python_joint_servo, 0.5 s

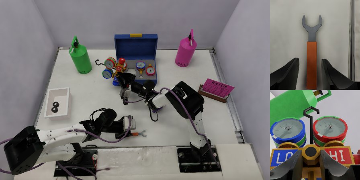R joints 40 123 57 77 -27 -63, 391 95 169, 37 91 17, 29 -29 91, 22. L joints -57 63 20 7 25 19, 112 32 61, 6 -85 -53, -100 -6 -2, 27. Camera -173 20 939, 52 -1 -85, -2 -100 0
right.servo_j([0.705, 2.140, 1.002, 1.335, -0.470, -1.105])
right.gripper.move(0.022)
left.servo_j([-0.990, 1.101, 0.344, 0.114, 0.437, 0.338])
left.gripper.move(0.027)

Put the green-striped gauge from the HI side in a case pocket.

right.gripper.move(0.000)
left.servo_j([-0.966, 1.036, 0.395, -0.026, 0.481, 0.371])
